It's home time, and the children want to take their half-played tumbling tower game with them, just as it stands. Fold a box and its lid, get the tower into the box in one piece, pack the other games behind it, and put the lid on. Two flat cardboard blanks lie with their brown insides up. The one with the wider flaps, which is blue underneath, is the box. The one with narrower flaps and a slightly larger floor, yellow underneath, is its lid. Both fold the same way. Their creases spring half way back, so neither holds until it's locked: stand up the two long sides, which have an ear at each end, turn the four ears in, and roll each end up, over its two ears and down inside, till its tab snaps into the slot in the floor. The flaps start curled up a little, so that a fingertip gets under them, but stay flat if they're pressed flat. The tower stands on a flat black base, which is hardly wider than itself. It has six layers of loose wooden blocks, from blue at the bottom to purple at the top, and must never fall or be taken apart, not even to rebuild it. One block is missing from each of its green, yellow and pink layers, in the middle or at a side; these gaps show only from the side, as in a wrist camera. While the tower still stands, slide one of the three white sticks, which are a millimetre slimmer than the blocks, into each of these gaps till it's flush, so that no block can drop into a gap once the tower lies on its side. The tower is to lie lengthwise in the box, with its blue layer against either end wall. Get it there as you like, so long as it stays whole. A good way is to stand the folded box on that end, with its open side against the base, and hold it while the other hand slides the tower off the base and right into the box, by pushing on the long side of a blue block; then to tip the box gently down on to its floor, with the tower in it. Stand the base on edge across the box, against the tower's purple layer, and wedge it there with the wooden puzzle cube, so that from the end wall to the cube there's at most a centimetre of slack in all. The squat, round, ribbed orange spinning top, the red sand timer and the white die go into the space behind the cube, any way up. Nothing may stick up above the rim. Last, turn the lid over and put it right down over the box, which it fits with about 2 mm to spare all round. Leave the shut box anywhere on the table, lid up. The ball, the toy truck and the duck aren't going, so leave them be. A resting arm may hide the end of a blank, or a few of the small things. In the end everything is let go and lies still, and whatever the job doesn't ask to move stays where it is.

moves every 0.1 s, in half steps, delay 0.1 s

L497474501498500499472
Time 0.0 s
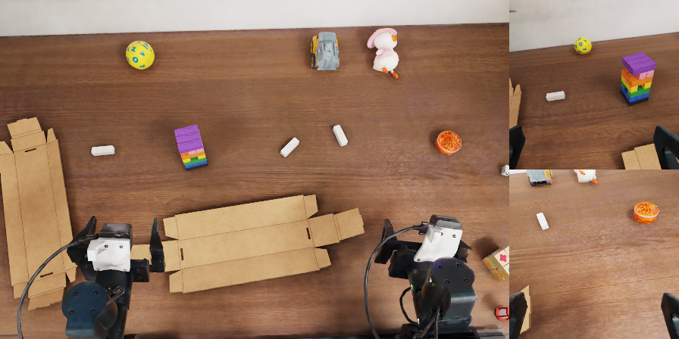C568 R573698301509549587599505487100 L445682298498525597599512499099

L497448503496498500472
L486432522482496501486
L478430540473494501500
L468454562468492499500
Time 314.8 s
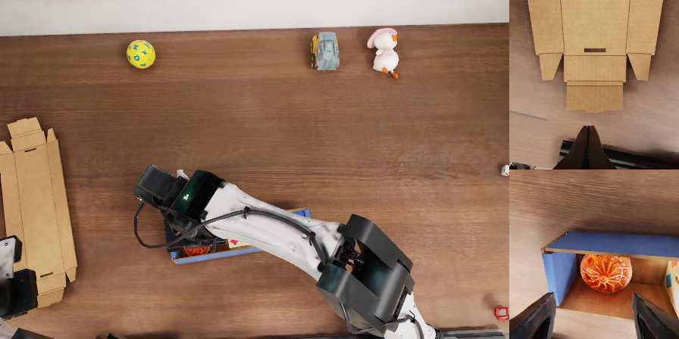C568 R470710294482598496597518514058 L398704268495599510596502528000

hold
R506480507500502500500
R511460516
R527458538502508501500
R541464560505512504500
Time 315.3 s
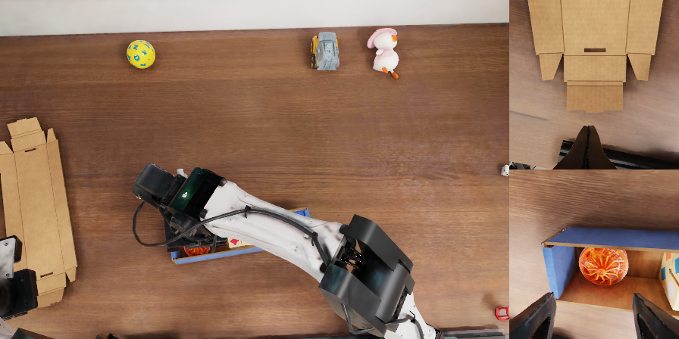C568 R470707294483599495597517514058 L398704268495599510596502528000

R558476576505516502500
R549490557503510499500
R558500548502508496500
R566504549500510496500
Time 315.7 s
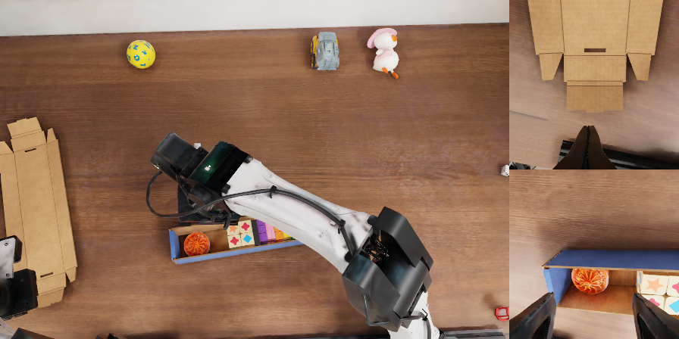C568 R476701304480598499598520507058 L398704268495599510596502528000

R580502555501512494500
R571506547501510494500
R573508539501508494500
R580510538501510494500
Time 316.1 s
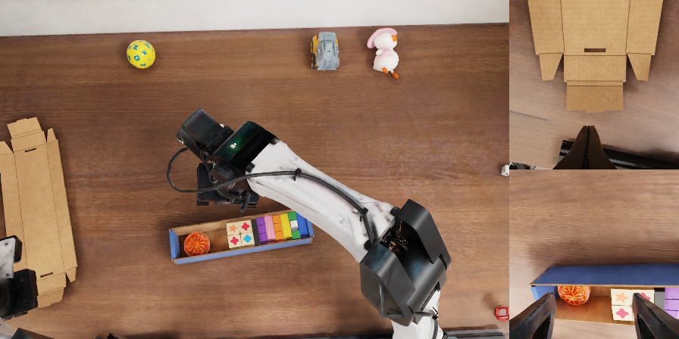C568 R484699312479598502598521501058 L398704268495599510596502528000

R592508545501512494500
R574508540501510494500
R574510535501508494500
R580512531499510493500
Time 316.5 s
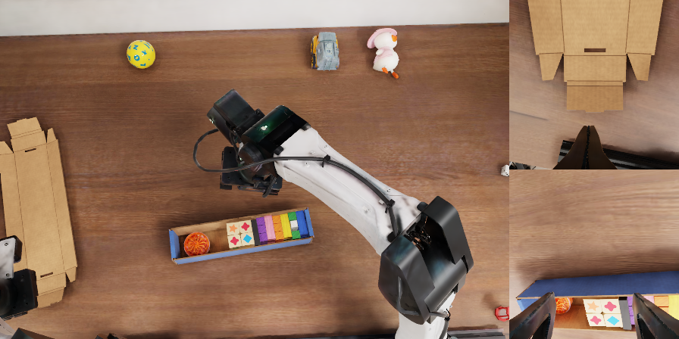C568 R494697319479598505598521495058 L398704268495599510596502528000

R594512535500512491500
R577510528499510493500
R580512522499508493500
R588514519500510491500
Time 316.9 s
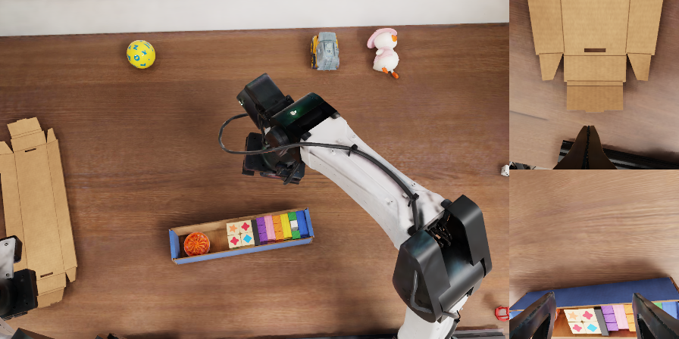C568 R504695324480598507597521489058 L398704268495599510596502528000

R601512523500514491500
R581512519500510491500
R582512517500510491500
R589516511500510491500
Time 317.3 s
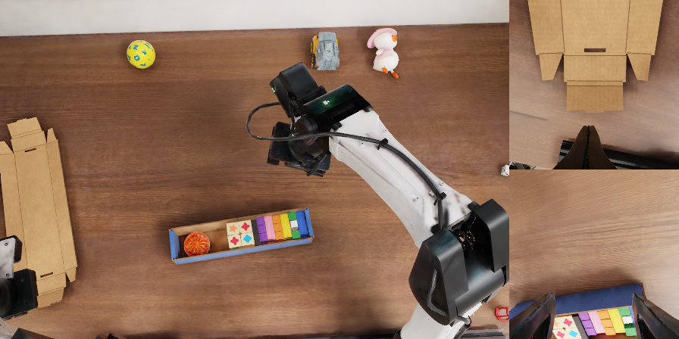C568 R516694328481598510596520482058 L398704268495599510596502528000

R604514513500514491500
R585514510500510491500
R583514506500510491500
R590516500497512492500
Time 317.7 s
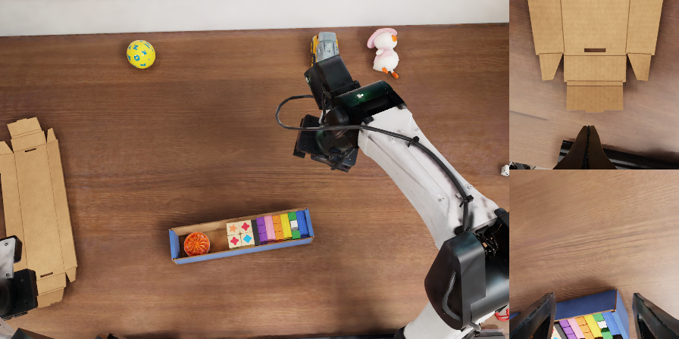C568 R528693331483598512595520475058 L398704268495599510596502528000

R604516502498514490500
R583516500499510493500
R581516494497510492500
R588518489497512492500
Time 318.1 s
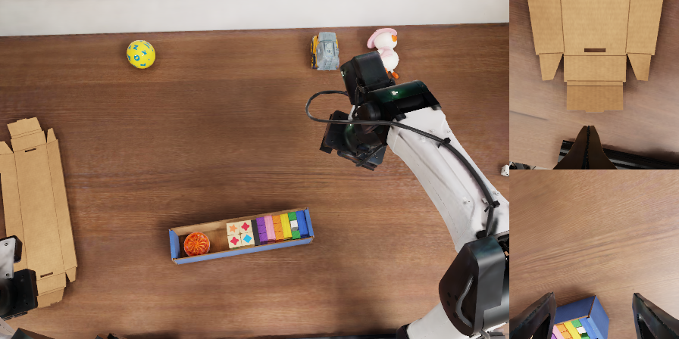C568 R541692332485598515593519468058 L398704268495599510596502528000

R602516488497514492500
R582516488497510492500
R580516483497510492500
R585520476497512492500
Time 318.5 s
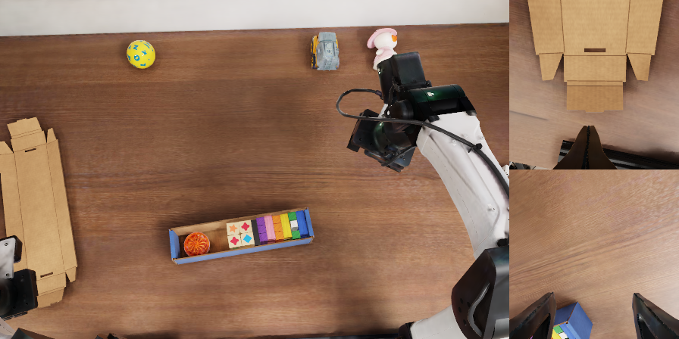C568 R552691332488598517591518462058 L398704268495599510596502528000

R599520474497516492500
R579518480497512492500
R577518475497510492500
R580522468495512491500
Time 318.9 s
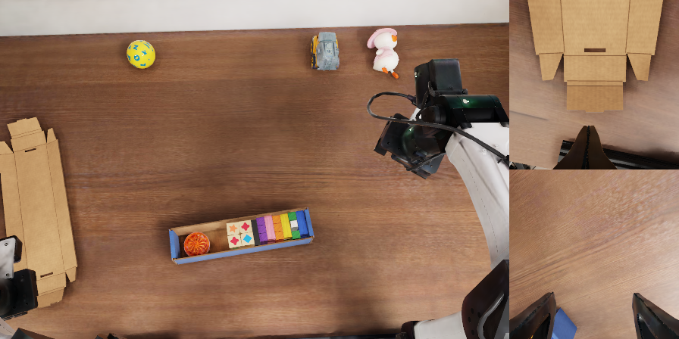C568 R564690330491598519587517454058 L398704268495599510596502528000

R594520461495516491500
R577520469495512491500
R575522463495512491500
R577524455494514493500
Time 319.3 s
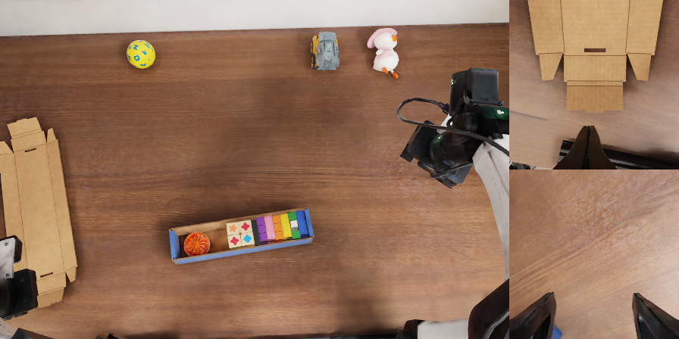C568 R576690326494598521584516447058 L398704268495599510596502528000

R589522448495516491500
R569520458494512493500
R564522454494512493500
R566526444492514492500
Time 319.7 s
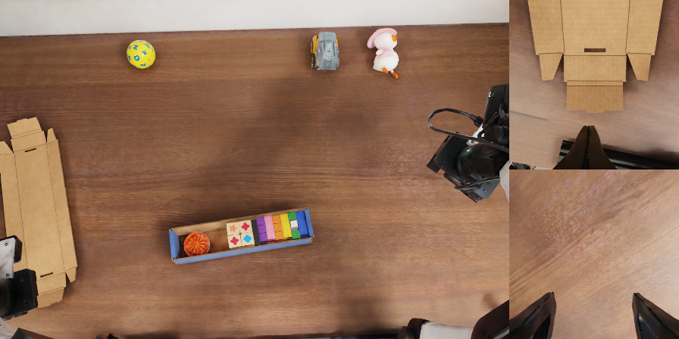C568 R587689320498598522579515440058 L398704268495599510596502528000

R578526434492518492500
R560524448494512493500
R557526445492512494500
R557528436492514494500
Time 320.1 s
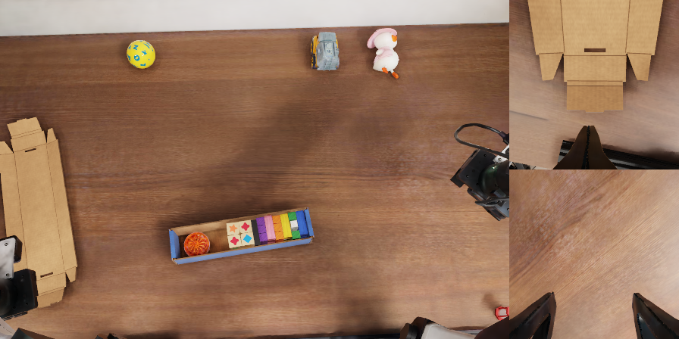C568 R597689313503597522573513433058 L398704268495599510596502528000

R565528424492518494500
R549524439492512494500
R545526437491512496500
R545530428491516496500
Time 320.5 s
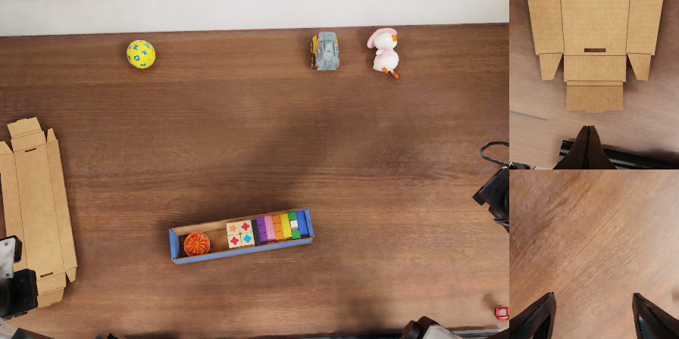C568 R605690304508597521567511427058 L398704268495599510596502528000

R549532414491520496500
R536528433491514496500
R533530431490514498500
R530534422490516498500
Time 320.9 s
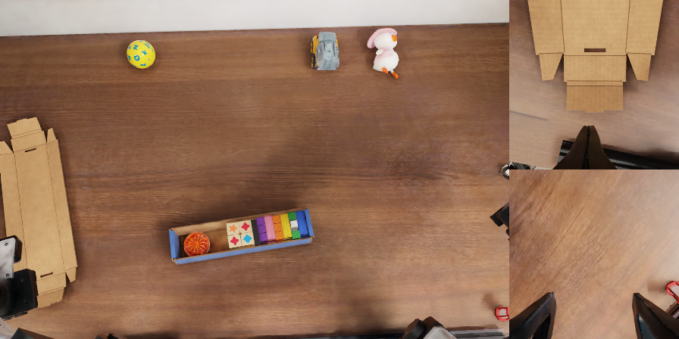C568 R612691294512597520559509420058 L398704268495599510596502528000

R534534408488520497500
R524530427490514498500
R518532425490514498500
R515538417489518500500
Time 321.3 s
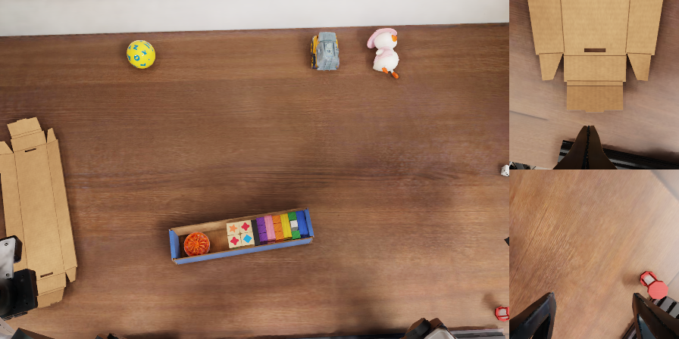C568 R617692283517597517550507414058 L398704268495599510596502528000

R515538408487520499500
R509534430489514500500
R503536438488510501500
R501538444490510502500
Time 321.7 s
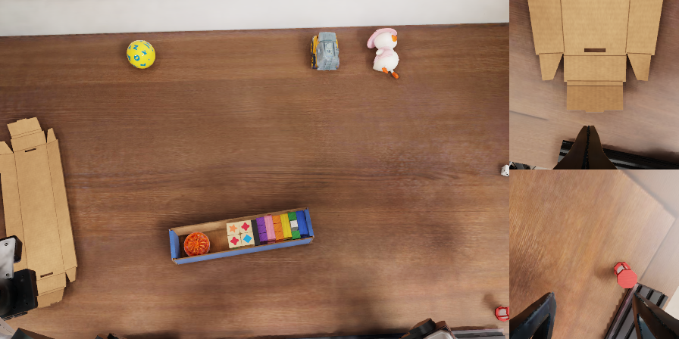C568 R619694272521597514541504409058 L398704268495599510596502528000

R498540445490510502500
R496538450490510502500
R495534458491508505500
R496538470491504505500
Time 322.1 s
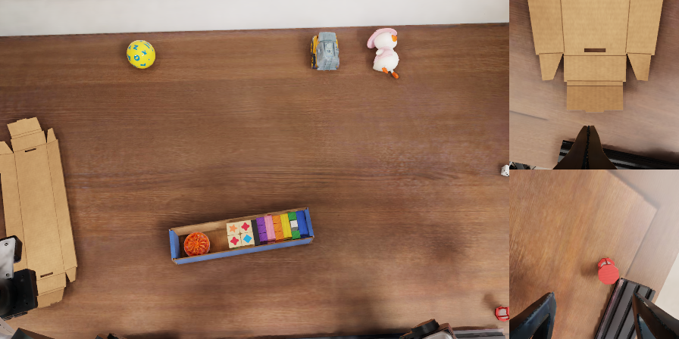C568 R620696265523597511536502407058 L398704268495599510596502528000

R496540479493502506500
R493544482492502508500
R492544483492502508500
R492544483492502508500
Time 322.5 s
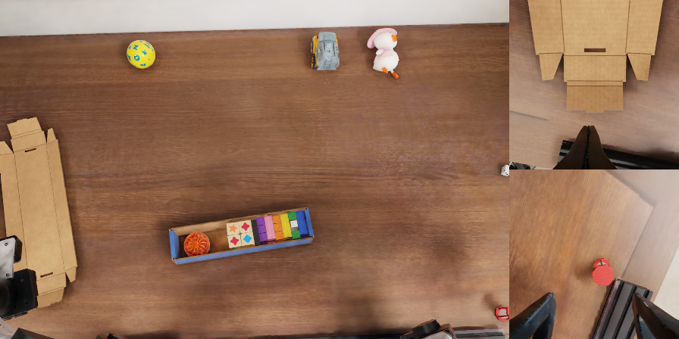C568 R620698264524596511535502406058 L398704268495599510596502528000

R492542483492502508500
R492536483492502508500
R492532483492502508500
R492530483492502508500
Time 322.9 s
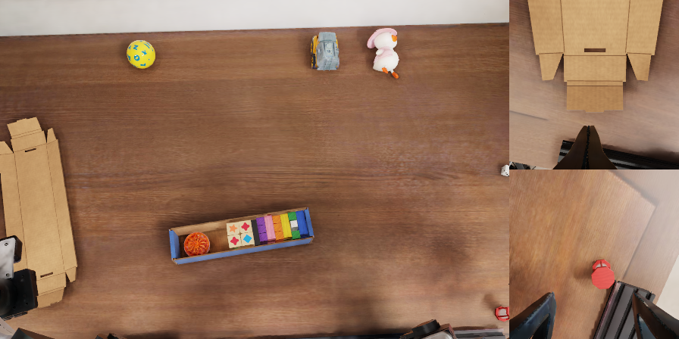C568 R620700264524596511535502406058 L398704268495599510596502528000

R492530483492502508500
R492530483492502508500
R494528484492502508500
R495522487494502508500
R497514492
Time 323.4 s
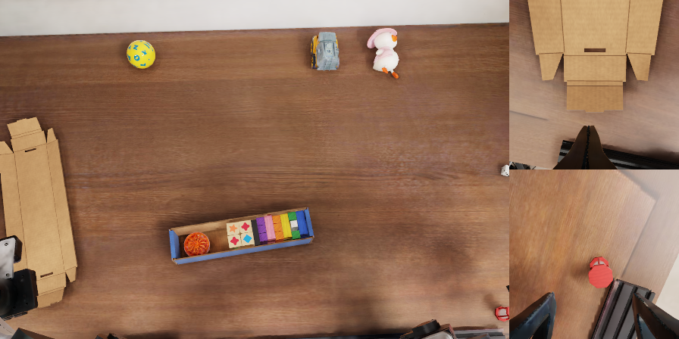C568 R620702263522597509535500406057 L398704268495599510596502528000

R498508495
R499504497
hold
hold
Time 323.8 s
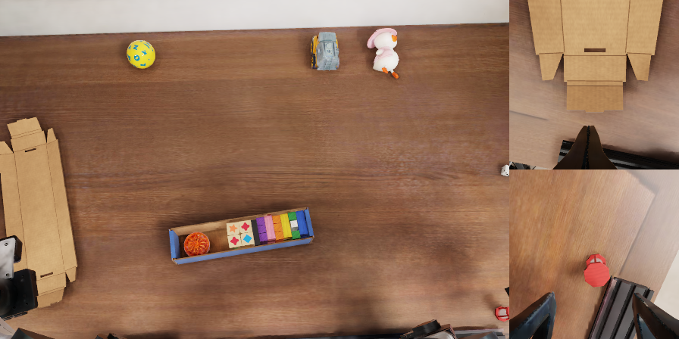C568 R619704262521598507534500406057 L398704268495599510596502528000

hold
R500518500501498498500
R503534499
R496530498
R496528498
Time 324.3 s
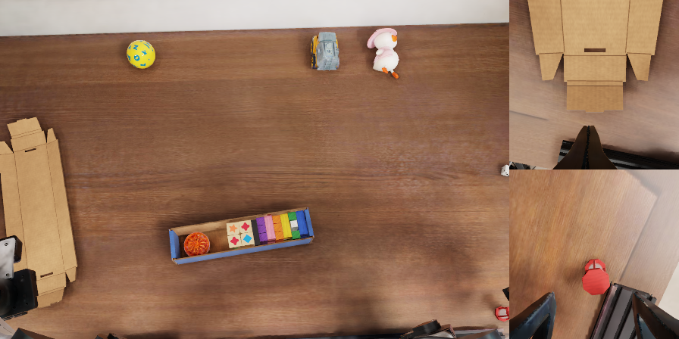C568 R620707262522597508535500406057 L398704268495599510596502528000

R500526500502496501500
R500528500
R497524501
R497518503
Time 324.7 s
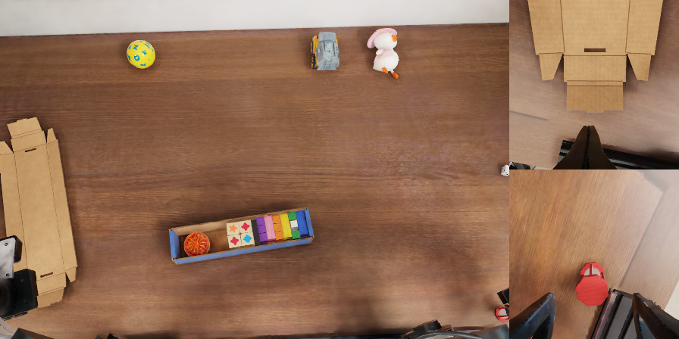C568 R620712261522597507535499406057 L398704268495599510596502528000

R498516504
R500516504
R500516504
R498516504
